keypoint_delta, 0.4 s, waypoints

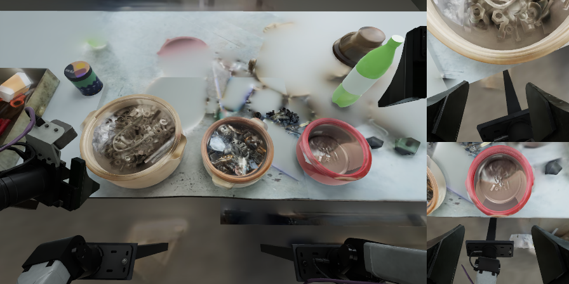R 353 266 221, -1 89 45, 100 2 -1, 87. L -303 417 118, 23 78 58, 92 1 -39, 72. Camera 564, 0 89 45, 100 0 0

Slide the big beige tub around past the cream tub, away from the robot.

L496520510500496505509495504
